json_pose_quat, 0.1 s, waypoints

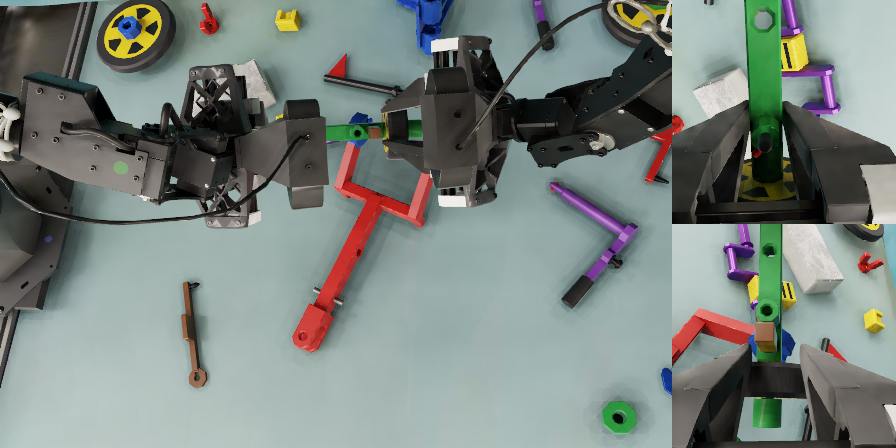R 82 -70 127, 22 89 -39, 85 2 53, 26. L 75 78 127, 57 0 -82, -82 0 -57, 15. Camera -244 -205 707, 34 29 -89, 10 -96 -27
{"right": {"position": [0.082, -0.070, 0.127], "rotation": [0.194, -0.470, -0.689, -0.517], "gripper": 0.026}, "left": {"position": [0.075, 0.078, 0.127], "rotation": [0.209, -0.674, 0.677, -0.210], "gripper": 0.015}}

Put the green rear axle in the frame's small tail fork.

{"right": {"position": [0.077, -0.081, 0.134], "rotation": [0.194, -0.468, -0.690, -0.517]}, "left": {"position": [0.077, 0.081, 0.127], "rotation": [0.210, -0.677, 0.674, -0.208], "gripper": 0.000}}
